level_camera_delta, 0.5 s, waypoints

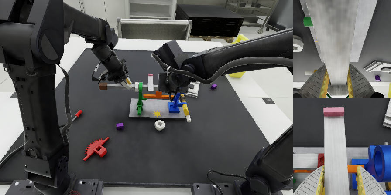R 100 363 494, -2 70 71, 100 3 0, 28. L -58 384 518, 54 84 -1, 1 0 100, 16. Camera 522, 2 65 76, 100 -4 0

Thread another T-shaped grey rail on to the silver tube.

R492503518500502503499 L497499501500501500484
